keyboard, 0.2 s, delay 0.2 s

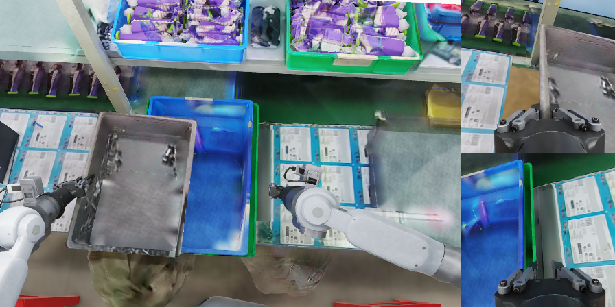R 127 1042 358, -19 86 47, 96 26 -9, 23. L -409 1031 388, 21 70 68, 97 -23 -6, 14. Camera 1227, 0 91 41, 100 0 0

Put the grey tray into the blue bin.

L> d35 f1 w16 x14
